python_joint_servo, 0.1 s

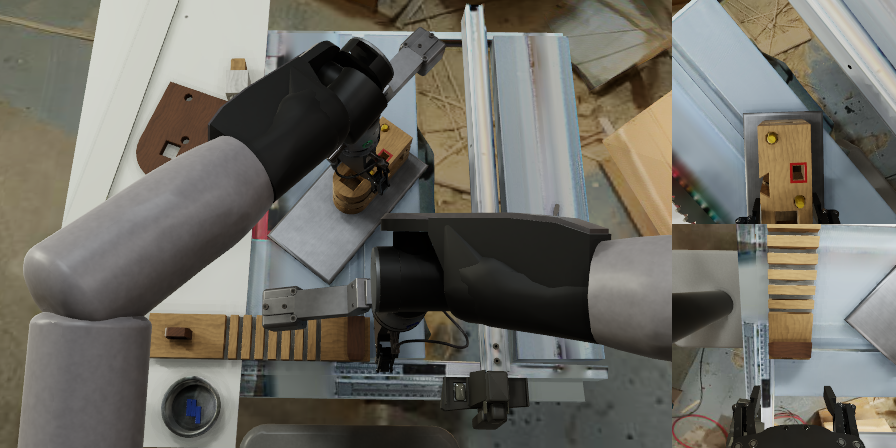R joints 121 14 -129 -109 92 50 19, 316 -23 84, 0 3 -100, 100 0 0, 69. L joints -102 -1 129 -50 -132 64 5, 538 6 68, 7 -5 -100, -62 -78 -1, 55. Camera 172 32 909, 33 0 -95, 1 -100 0
right.servo_j([2.120, 0.252, -2.260, -1.902, 1.601, 0.865, 0.329])
right.gripper.move(0.069)
left.servo_j([-1.772, -0.025, 2.244, -0.878, -2.299, 1.119, 0.091])
left.gripper.move(0.055)

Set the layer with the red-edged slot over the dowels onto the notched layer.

right.gripper.move(0.070)
left.servo_j([-1.763, -0.026, 2.246, -0.876, -2.294, 1.111, 0.088])
left.gripper.move(0.014)
